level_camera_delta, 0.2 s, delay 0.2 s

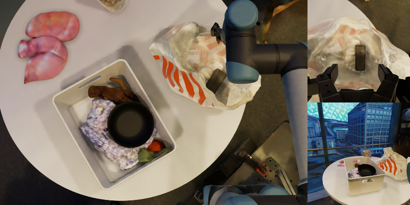R 234 1170 360, 10 99 4, 83 -6 -55, 64. Camera 1512, 0 99 15, 100 0 0

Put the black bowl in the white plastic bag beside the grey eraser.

R466504481500494500499
